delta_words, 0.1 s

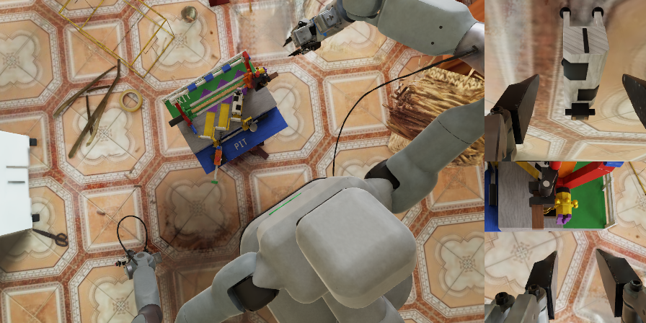R 144 991 405, -49 87 -8, -50 -21 84, 32. L -513 1472 -370, -48 87 -14, 27 -1 -96, 65. Camera 1533, 0 100 5, 100 0 0

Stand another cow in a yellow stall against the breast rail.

R right 0 open 1 L left 3 down 5 near 2 tipaway 0 close 1
